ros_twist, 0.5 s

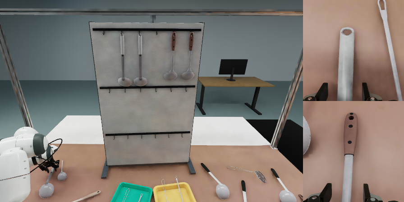R 295 -1003 36, 50 -7 -87, -15 -99 0, 48. L 621 803 25, 17 6 -98, 34 -94 0, 51. Camera -394 -2 1057, 92 1 -38, 2 -100 0

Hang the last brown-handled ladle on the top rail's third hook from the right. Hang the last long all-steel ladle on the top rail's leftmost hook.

right_twist: {linear: {x: 0.000, y: 0.000, z: -0.001}, angular: {x: 0.00, y: 0.00, z: 0.00}}
right_gripper: {position: 0.049}
left_twist: {linear: {x: 0.000, y: 0.000, z: 0.000}, angular: {x: 0.00, y: 0.00, z: 0.00}}
left_gripper: {position: 0.052}
